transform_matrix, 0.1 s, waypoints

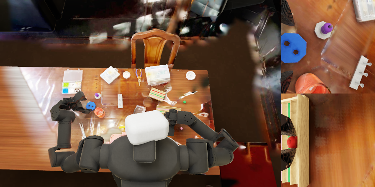R 307 -191 30, 26 -2 -97, 10 99 0, 25. L 378 422 54, 27 -42 -87, -85 -53 0, 88. Camera -5 8 1345, 35 1 -94, 2 -100 -1
right matrix: -0.960 0.104 0.261 0.307 0.102 0.995 -0.023 -0.191 -0.262 0.005 -0.965 0.030; gripper: 0.025
left matrix: 0.457 -0.848 0.269 0.378 -0.735 -0.531 -0.423 0.422 0.501 -0.004 -0.865 0.054; gripper: 0.088

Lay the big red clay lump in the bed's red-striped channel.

right matrix: -0.961 0.109 0.254 0.307 0.105 0.994 -0.029 -0.191 -0.256 -0.002 -0.967 0.029; gripper: 0.045
left matrix: 0.455 -0.850 0.266 0.378 -0.737 -0.527 -0.423 0.423 0.500 -0.003 -0.866 0.054
